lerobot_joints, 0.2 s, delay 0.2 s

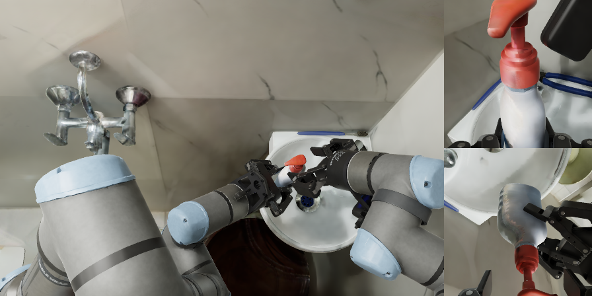R joints 72 -99 123 -124 -56 107, 491 -119 217, 30 49 -82, -85 53 0, 75. L joints 39 -59 135 -229 -87 3, 492 -107 116, 61 -65 -45, -76 -65 -8, 40. Camera 149 35 1051, 38 2 -93, 19 -98 6
{"right_j1.pos": 72.3, "right_j2.pos": -99.2, "right_j3.pos": 123.4, "right_j4.pos": -123.7, "right_j5.pos": -56.2, "right_j6.pos": 106.8, "right_grip.pos": 86, "left_j1.pos": 39.2, "left_j2.pos": -59.4, "left_j3.pos": 135.4, "left_j4.pos": -228.7, "left_j5.pos": -86.8, "left_j6.pos": 3.0, "left_grip.pos": 46}

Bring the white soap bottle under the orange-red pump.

{"right_j1.pos": 80.0, "right_j2.pos": -92.3, "right_j3.pos": 108.2, "right_j4.pos": -106.4, "right_j5.pos": -69.6, "right_j6.pos": 91.5, "right_grip.pos": 86, "left_j1.pos": 39.2, "left_j2.pos": -59.4, "left_j3.pos": 135.4, "left_j4.pos": -228.7, "left_j5.pos": -86.8, "left_j6.pos": 3.0, "left_grip.pos": 1}
